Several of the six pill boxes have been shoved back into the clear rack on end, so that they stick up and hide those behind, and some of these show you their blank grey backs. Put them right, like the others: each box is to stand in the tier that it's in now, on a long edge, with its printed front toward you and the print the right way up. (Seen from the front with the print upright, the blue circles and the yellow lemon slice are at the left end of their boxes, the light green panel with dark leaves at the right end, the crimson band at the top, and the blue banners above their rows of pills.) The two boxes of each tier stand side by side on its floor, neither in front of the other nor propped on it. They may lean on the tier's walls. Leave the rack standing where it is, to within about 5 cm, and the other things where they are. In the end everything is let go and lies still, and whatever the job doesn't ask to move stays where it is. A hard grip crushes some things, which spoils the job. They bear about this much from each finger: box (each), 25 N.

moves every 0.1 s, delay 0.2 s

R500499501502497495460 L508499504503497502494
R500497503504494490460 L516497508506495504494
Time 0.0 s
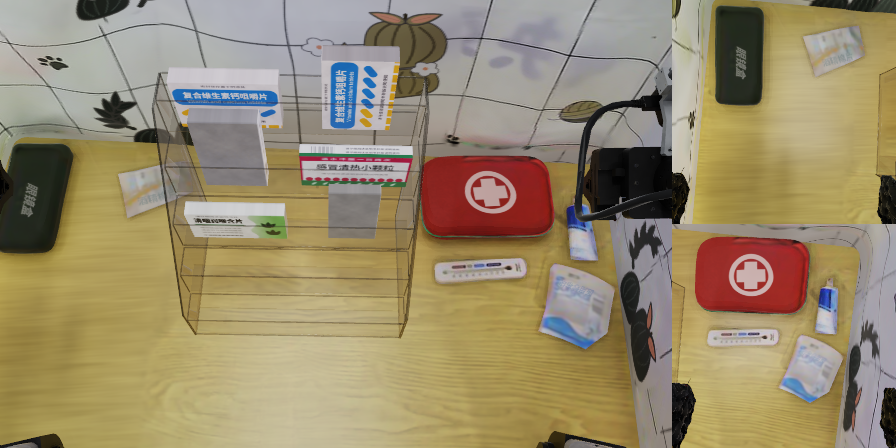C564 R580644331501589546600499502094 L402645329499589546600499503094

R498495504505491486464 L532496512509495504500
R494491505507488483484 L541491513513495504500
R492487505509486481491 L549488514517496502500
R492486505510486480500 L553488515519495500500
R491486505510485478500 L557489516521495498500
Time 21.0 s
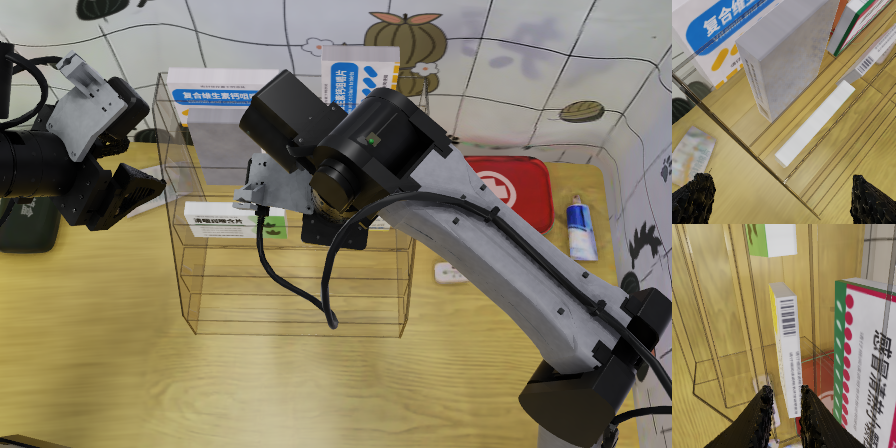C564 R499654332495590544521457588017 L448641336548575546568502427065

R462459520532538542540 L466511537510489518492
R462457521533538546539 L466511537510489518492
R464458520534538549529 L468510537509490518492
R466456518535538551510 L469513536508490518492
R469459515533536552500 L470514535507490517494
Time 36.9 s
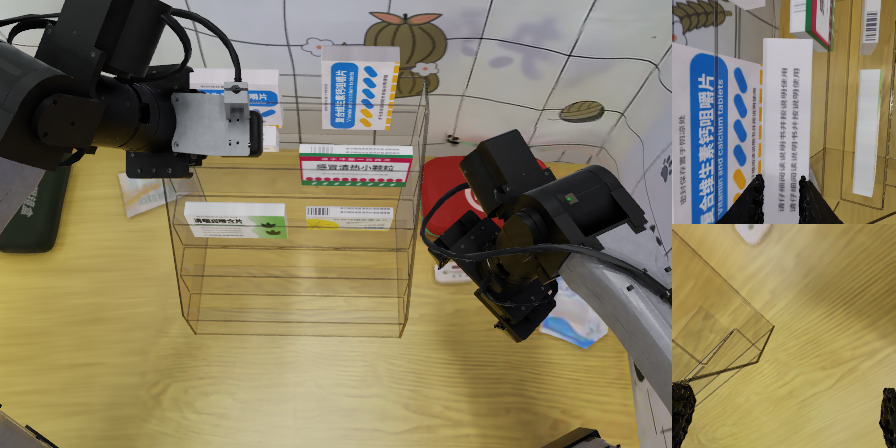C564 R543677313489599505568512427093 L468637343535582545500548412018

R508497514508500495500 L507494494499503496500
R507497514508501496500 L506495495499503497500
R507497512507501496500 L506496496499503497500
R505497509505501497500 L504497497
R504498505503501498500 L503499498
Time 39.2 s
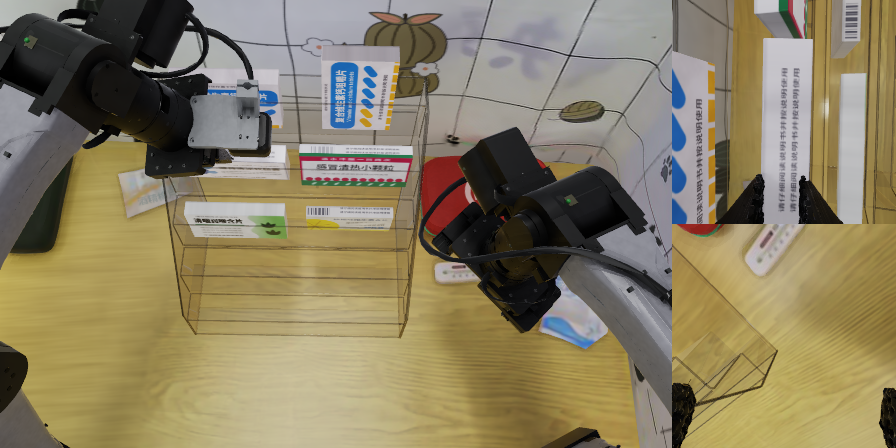C564 R545677317494599512569513428093 L470651347538589525499528404018

hold
hold
hold
hold
L498501500
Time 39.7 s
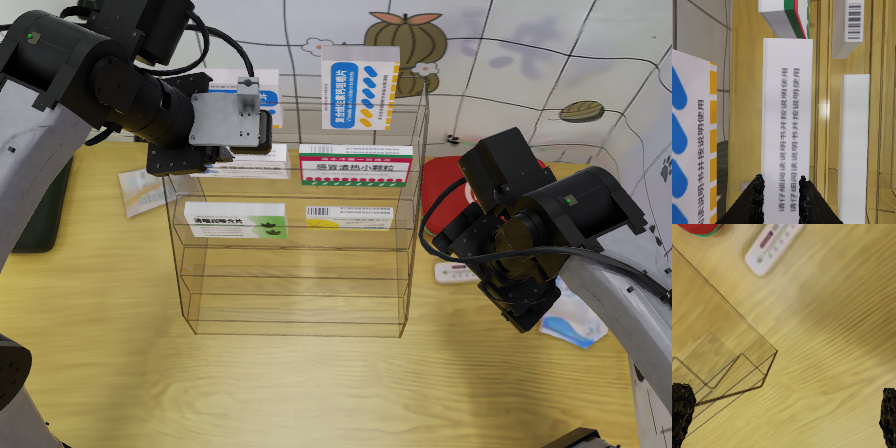C564 R545677317494599512569513428093 L470651347539589525499527404018

hold
hold
hold
hold
R501479508512494497500 L499500497499501501514
R503459517525489493500 L497500495498501501508
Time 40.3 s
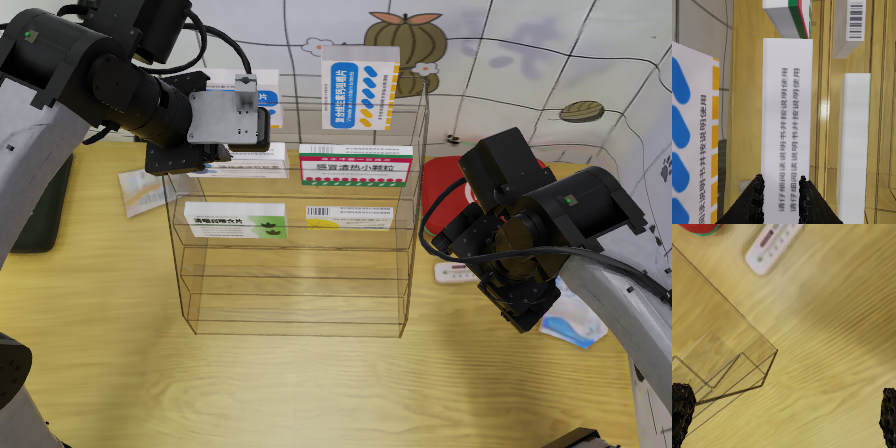C564 R545677317494599512569513428093 L470651348539589524500526404018

R498441527537483489500 L494494491
R493431535545479486500 L490488488498502501500
R482429544548479482500 L487475480500502500500
R474428551550480480500 L485464473502502499500
R463428557550483478500 L489464476502499495500
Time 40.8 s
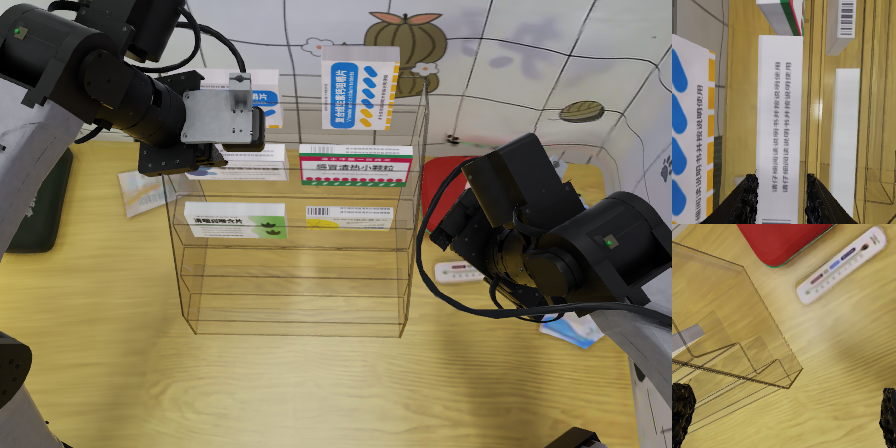C564 R541659321495588546584529454093 L468647346539589524501525403026

R456427560550487477500 L493464480503495490500
R451427558549492477500 L497468489503493487500
R450428553547495478500 L500471496503491485500
R454433545543499480500 L503475500503492484520
R458436538539502483500 L504477504503492484520
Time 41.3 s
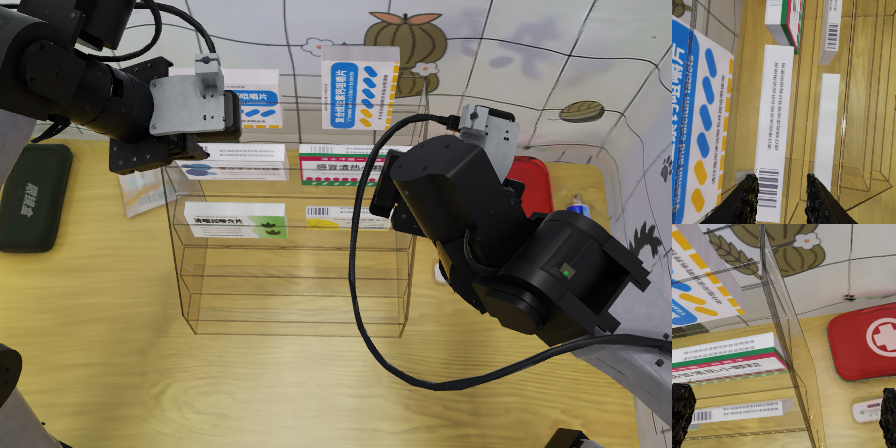C564 R523640338496555584598518492093 L465638341545585526510525404026

R465452529530504487500 L503481504503493487511
R471466522522504490500 L501484503503495490500
R484475514515504495500 L501487501504497493500
R492479509511504499500 L501489500504499495500
R497481505508504501500 L502490499505500496500
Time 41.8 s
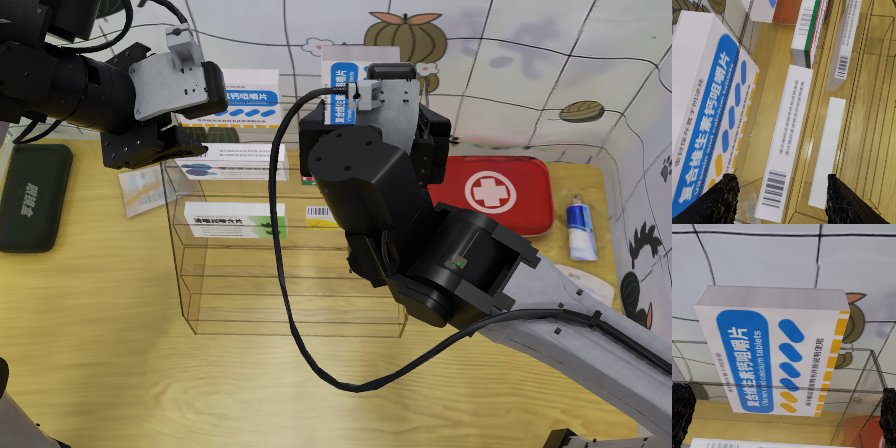C564 R509630348501528596600499499093 L465635343553580529522521405045

R497485504506504502500 L501489499505500497500
R497488504505503502500 L501490499505500497500
R496490504505503502500 L500490499505500498500
R496493503503502502500 L500491499505500498500
R497496502502501502500 L500494500504500499500
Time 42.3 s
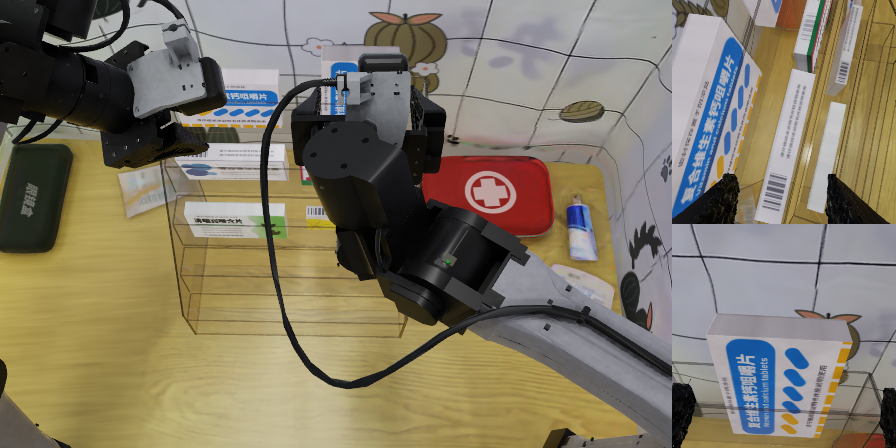C564 R509626348503523597600498497093 L465634343554578530523521405045

R499497501 L501498501
hold
L501502501
L500503500
L500503500
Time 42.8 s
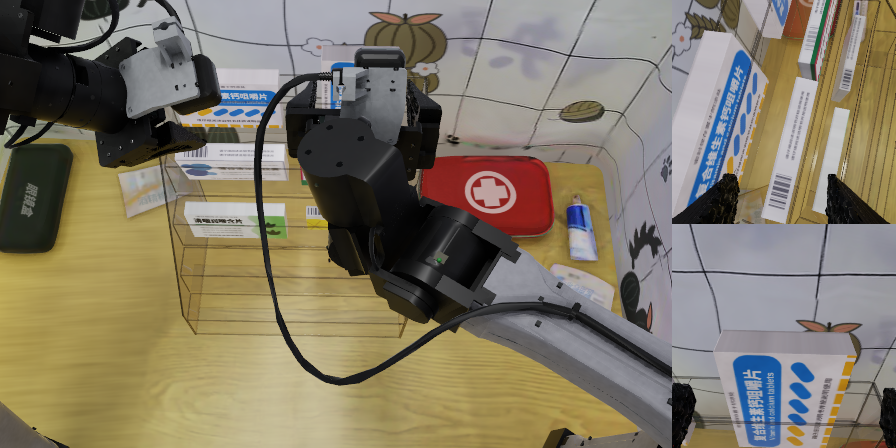C564 R508625349504521598600500496093 L465631342555576534523525406045

L500502500
hold
hold
R498506507501499499500
R496510514503497499500
R496513517504497498500
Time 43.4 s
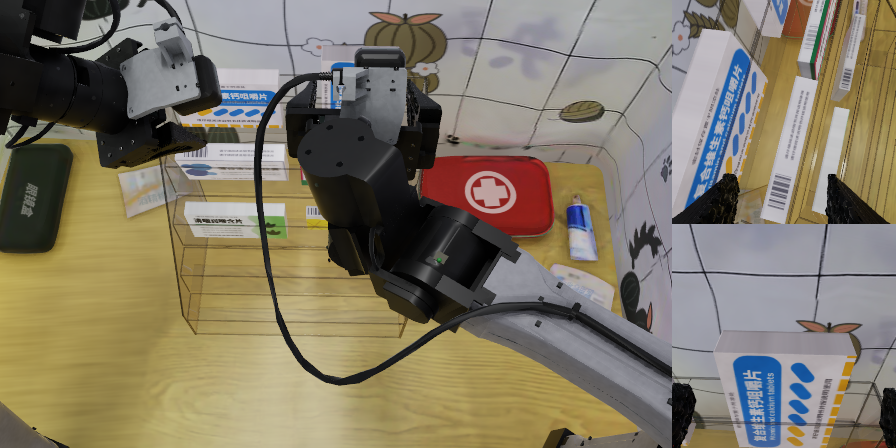C564 R508625349504520598600500496093 L465632342555576533523524406045

R495518518503497496500
R496510517502498498500
R495501516
R497500515
R497499515
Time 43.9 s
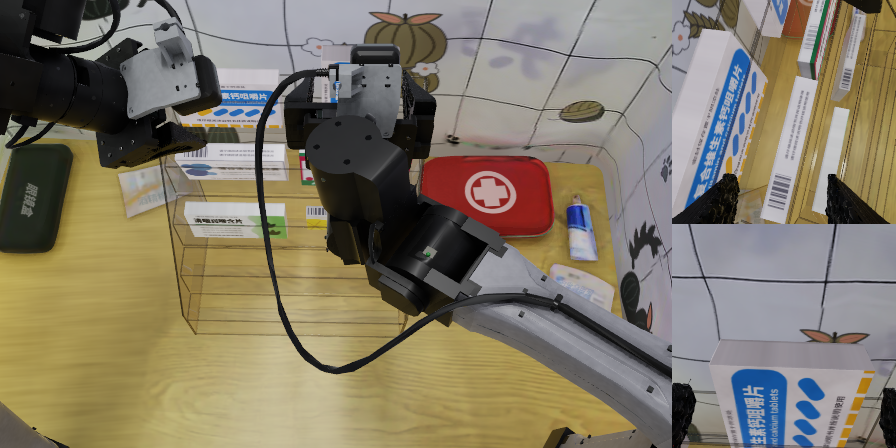C564 R507627354503516599600499497093 L465632342555576533523524406045

R497498515501497501500
R497498516501497501500
R498499516
R497499516
R498499513
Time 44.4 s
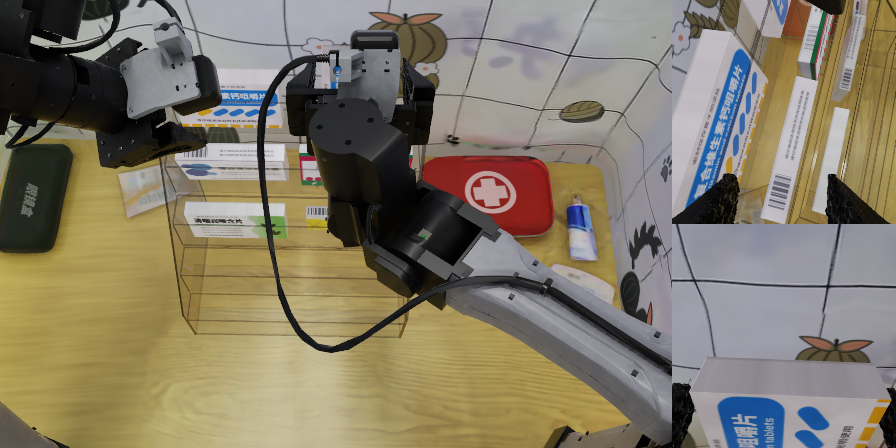C564 R508627359504516599600499496093 L465631342555576533523525406045

R498498511500499501500 L500502500
R498498506501499501495 L500503500
R498499503501500500495 L500503500
R498501502500500500493 L499502500
R498501502500500500493 L499502501
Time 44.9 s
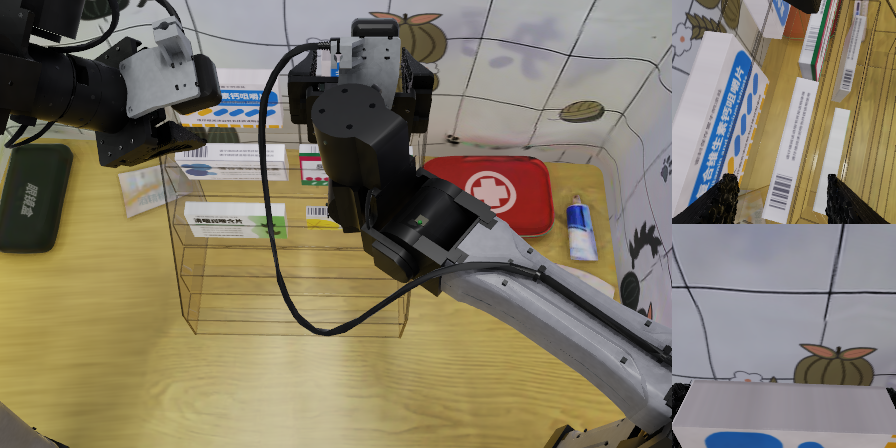C564 R507627361504516599600499496089 L465631342555576534523525406045

R499501502500500500493 L499502501
R500501503500500500493
R500501503500500500495
R499501502
R498501501
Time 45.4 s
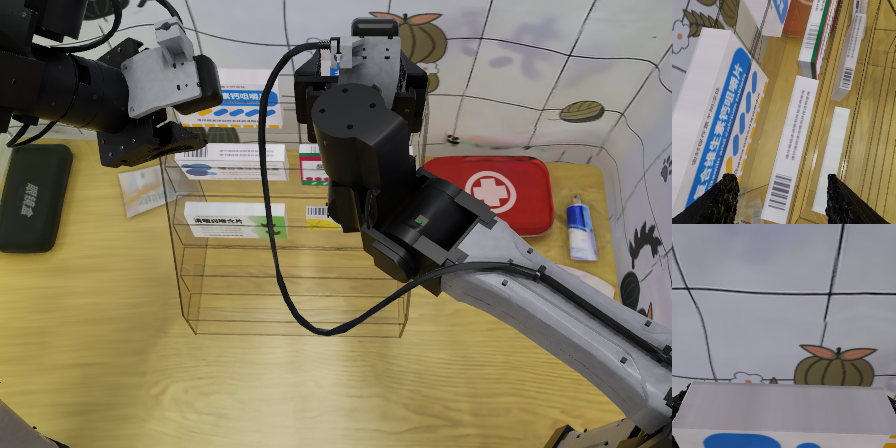C564 R507627361504516599600499496079 L465632343555577533523524406045

R498501501
hold
hold
R499501500499500500495
R499501500499500500506
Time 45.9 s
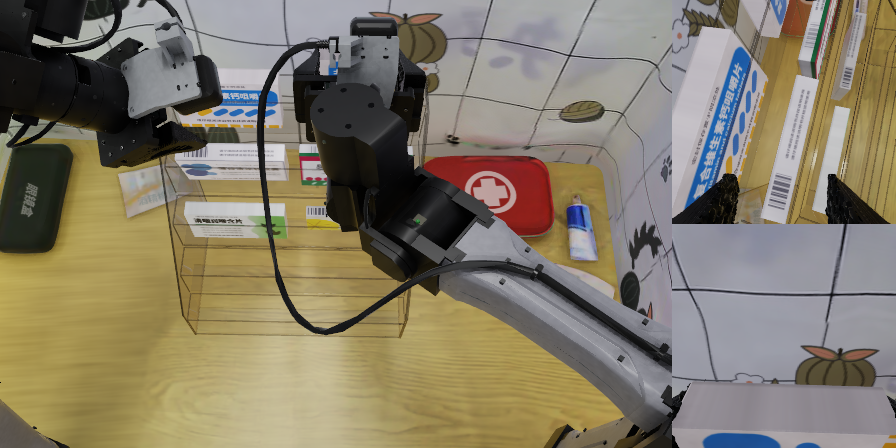C564 R507627362504516599600500496079 L465632343555577533523524406045

hold
hold
hold
hold
hold
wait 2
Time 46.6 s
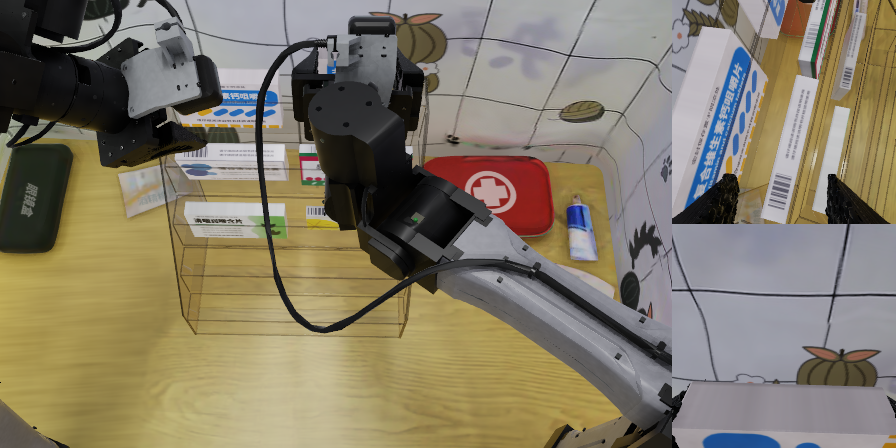C564 R507627362504516599600500496079 L465632343555577533523524406045

hold
hold
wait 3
R503487496502500498500 L504495501503503497500
R504473491503500496500 L507490503506505494500
R503462491504500496500 L511484505509507491500
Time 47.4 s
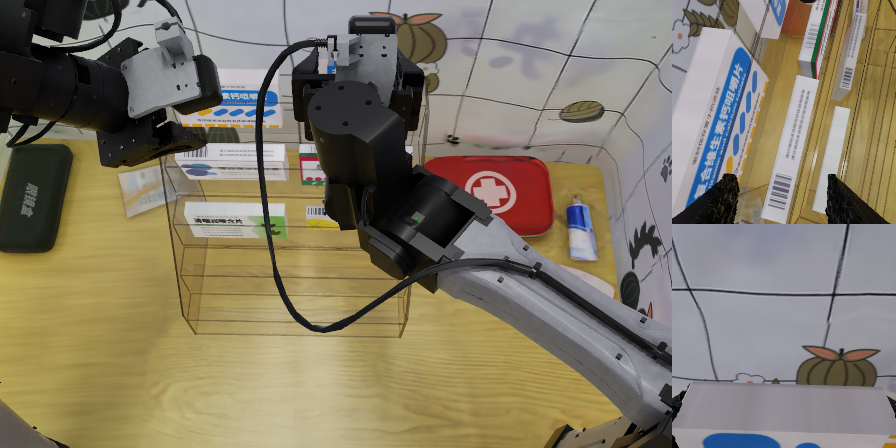C564 R507627362504516599600499496079 L465632343555577533523524406045

R502454492505501497500 L514479506512509487500
R501456492505501498500 L516475506514510485500
R501464493502501497500 L517472505515511483500
R500472496501501498500 L518466504517512482500
R499475498501500499500 L518464503518513481500
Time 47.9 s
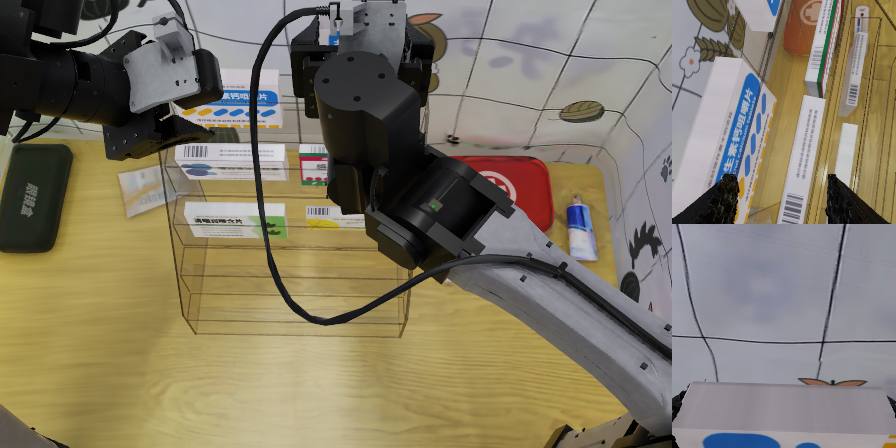C564 R507611360503512599600500497079 L468629345563569535519530407045

R499479498504498511500 L518463503518513481500
R501480498507496523500 L517463502519514481500
R503483498509494535500 L517463501519514480500
R505481496511493544500 L516462499519514480500
R510481494513493550500 L515462498518514481500
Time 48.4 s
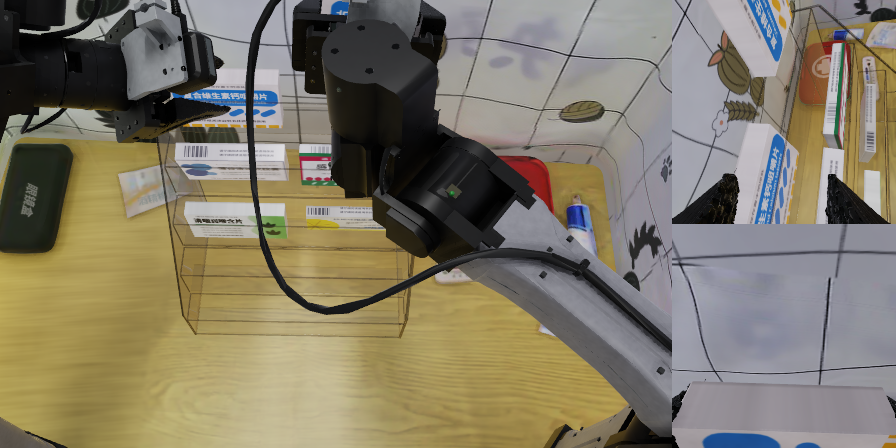C564 R507605359501510600599513498079 L473621347578551536516541410045

R512478492515492555500 L514460497518514481500
R513481491515491557500 L512463495517514482500
R512483491515490557500 L510465494516514483500
R511486491515489556500 L508467492516513484500
R511489490515489554500 L507468491516513485500
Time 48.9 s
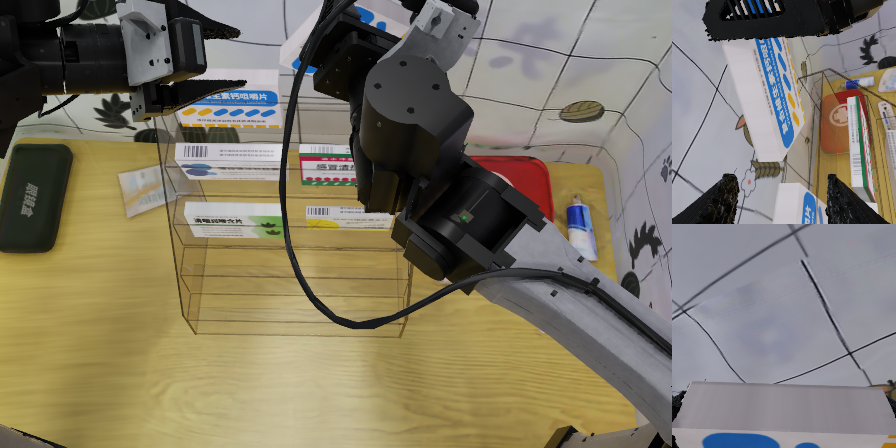C564 R510608359492500600578562506079 L478613349590530532512552416045

R510491490514489550500 L506473491514512487500
R510491490513489546500 L504475491513511489500
R508493491511491536500 L502481492510509491500
R506496491509492527500 L500487492507507494500
R505491491508494518500 L499492493504505496500
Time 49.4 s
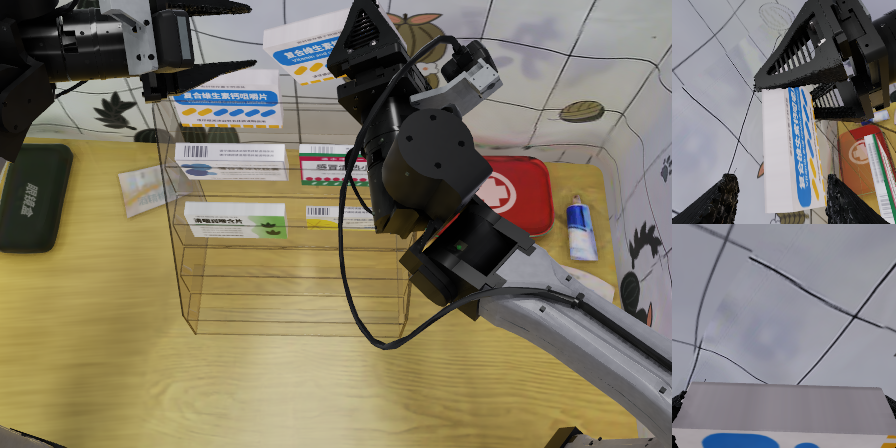C564 R511615358487489599538592515079 L481606349596515525511562422045

R505486492507496513500 L499495494503504497500
R506482492507497510500 L498496495502503497500
R507482492507498507500 L498497495501503497500
R507483492507498506500 L498497496501502498500
R506483492507498505500 L498495495
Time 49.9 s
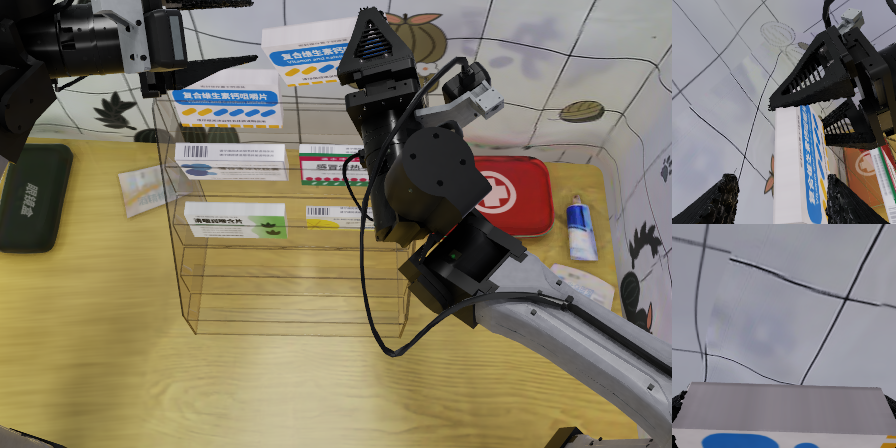C564 R511617358486487598526595516079 L481605348597512522510563423045

R506485493506499505500 L499495495
R504490496505499503500 L499497496
R501497499
L500502502
R499502501 L500504503
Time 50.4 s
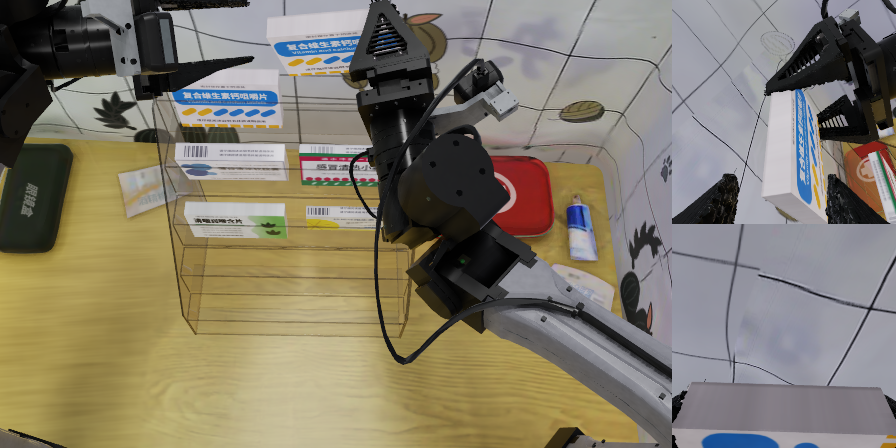C564 R513612356485480597521595523079 L481603347597509521510565425045

R499502501 L500504503
R499502501 L500504503
R499502501 L501503502
R499502501 L501503502
R499502501 L501503502
R499502501 L501503502
R499502501 L500503502
R499502501 L500503502
R499502501 L501503502
R499502501 L501503502
R499502501 L500503502
R499502501 L500503502
R499502501 L501503502
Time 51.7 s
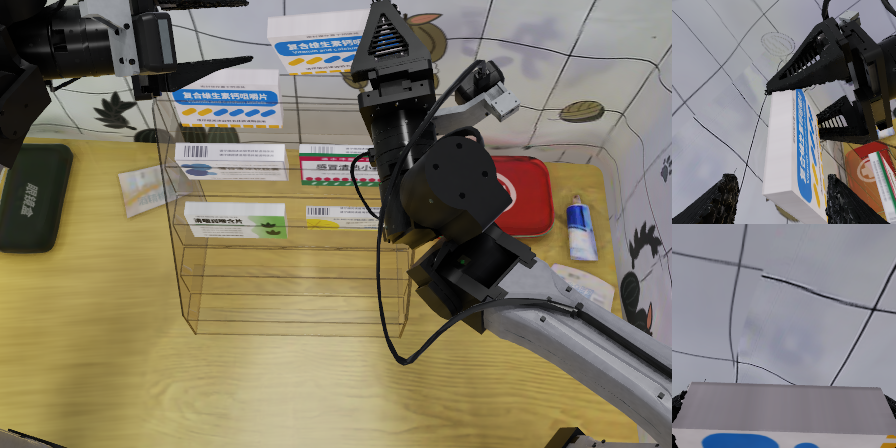C564 R513612356485479597521595524079 L481603347597509521510565425045

R499502501 L500503502
R499502501 L508504503491501502500
R499502501 L516505503483502503500
R499502501 L521501503479504503500
R499502501 L524496499478505502500
L523492496480504501500
